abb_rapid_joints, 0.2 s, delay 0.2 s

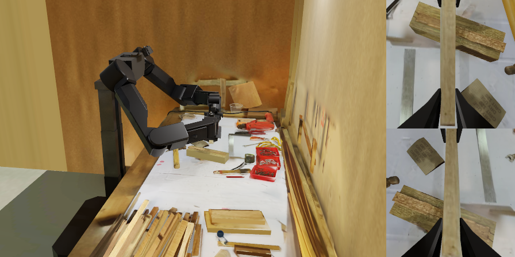R joints -40 28 44 -79 -53 58 59, 428 -67 102, -1 64 -77, 100 1 0, 23. L joints 43 -28 -47 82 56 -54 -68, 428 76 107, 1 -54 -84, -100 -1 0, 18. Camera 539 -1823 807, -11 93 -34, 99 12 0
T_ROB_R: MoveAbsJ [-40.3,28.3,44.5,-79.4,-53.1,58.2,58.9], vmax, fine, tool0;
T_ROB_R: g_MoveTo 22.6;
T_ROB_L: MoveAbsJ [42.7,-28.1,-47.4,81.9,56.3,-53.8,-68.1], vmax, fine, tool0;
T_ROB_L: g_MoveTo 18.3;

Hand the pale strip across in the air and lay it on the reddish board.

T_ROB_R: g_MoveTo 0.0;
T_ROB_L: g_MoveTo 46.1;
